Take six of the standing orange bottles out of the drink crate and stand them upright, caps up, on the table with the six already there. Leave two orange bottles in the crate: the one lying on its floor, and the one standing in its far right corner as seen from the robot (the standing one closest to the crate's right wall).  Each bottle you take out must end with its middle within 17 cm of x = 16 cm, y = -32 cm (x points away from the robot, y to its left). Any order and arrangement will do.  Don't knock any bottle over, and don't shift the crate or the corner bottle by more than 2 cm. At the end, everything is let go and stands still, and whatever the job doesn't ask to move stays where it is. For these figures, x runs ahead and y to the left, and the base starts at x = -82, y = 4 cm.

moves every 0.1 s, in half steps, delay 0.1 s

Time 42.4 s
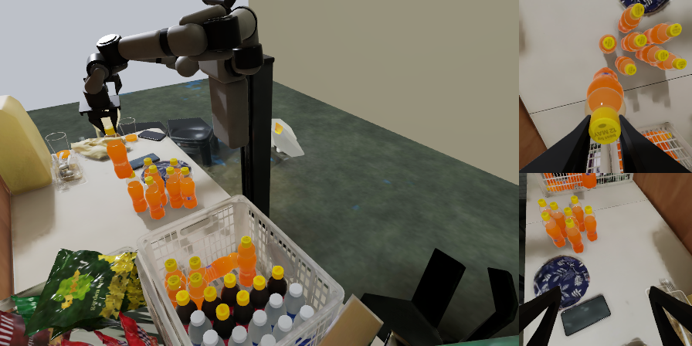C534 R336604548527556422406500467089e407585621 L385598451496599515593498537027e475528444

L497494498
L497494498
L497494498
L495494497
L495494497
L497496498
L498496499
L498496499
L499496497
L498496499
hold
L498496499
L498496499
L498496499
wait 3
L497526508
L495554514
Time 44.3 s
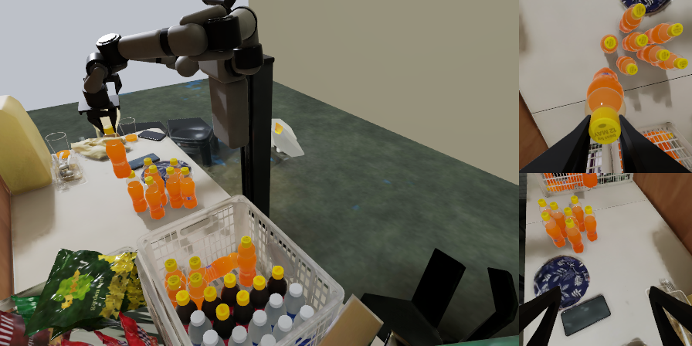C534 R336604548527556422406500467089e407585621 L385597450495599515593499537027e475528443

L497578515
L504588519
L503582514
L502578508
L499578504
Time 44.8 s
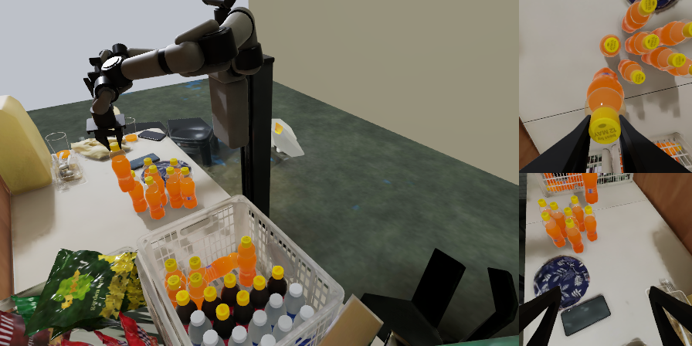C534 R336604548527556422406500467089e407585621 L384614452495599515593499537027e472535441

L503582502
L503582502
L505582503
L504582505
L504580505
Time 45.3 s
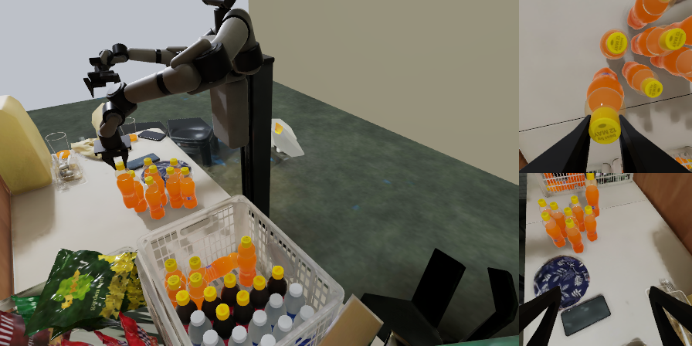C534 R336604548527556422406500467089e407585621 L384632452494599514593500538027e468545440

L502580504
L501580506
L503566507
L504552508
L503532507
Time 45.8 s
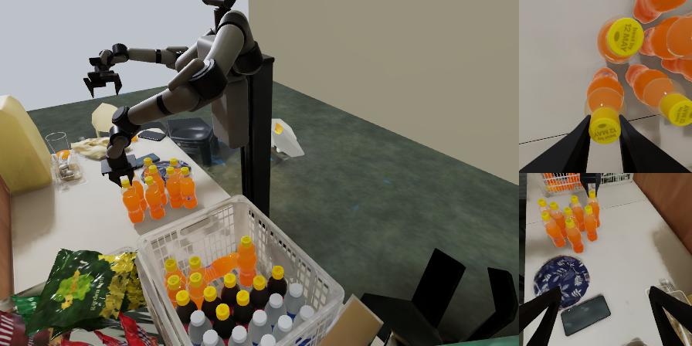C534 R336604548527556422406500467089e407585621 L384649452495599514592499538027e464554440

L502518504
L502510504500502500519
L502508504500502500519
L503508502498500499517
L503508502
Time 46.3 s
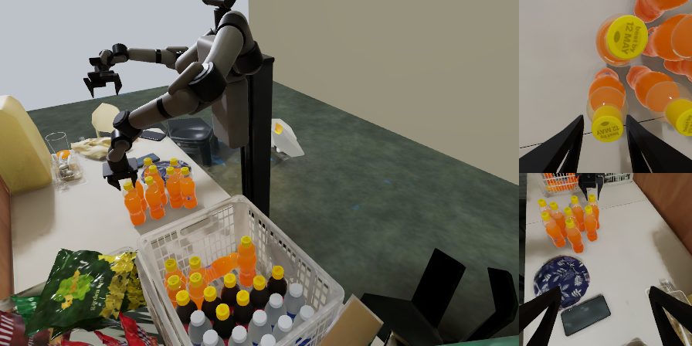C534 R336604548527556422406500467089e407585621 L384651452495599514593500537043e464556440

L503508502
L504508501
L506508499
L506484499
L506462499
L508444496
